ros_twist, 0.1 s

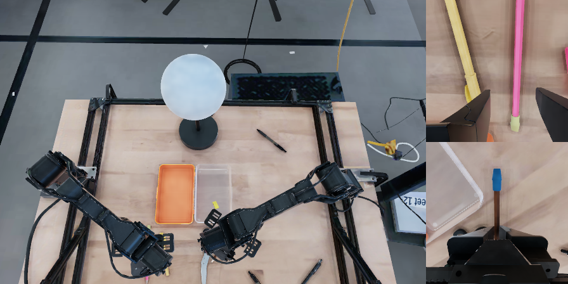R -157 -61 43, 4 6 -100, -56 -82 -7, 6. L -198 199 56, 1 0 -100, -8 100 0, 37. Camera -295 6 1051, 42 -1 -91, 1 -100 1

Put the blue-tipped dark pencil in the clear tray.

right_twist: {linear: {x: 0.106, y: 0.025, z: 0.068}, angular: {x: -0.03, y: -0.01, z: 0.35}}
right_gripper: {position: 0.000}
left_twist: {linear: {x: 0.000, y: 0.000, z: 0.000}, angular: {x: 0.00, y: 0.00, z: 0.00}}
left_gripper: {position: 0.036}
